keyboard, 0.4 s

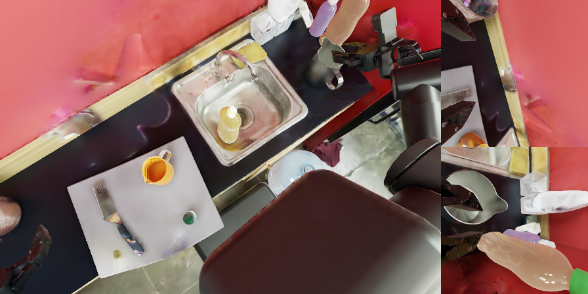R 399 764 500, -30 74 60, 87 -4 49, 39. L -470 635 -52, -16 57 81, 98 -2 20, 103. Camera 885, 0 98 22, 100 0 0

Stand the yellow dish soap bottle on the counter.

R> d13 r44 s27 z23
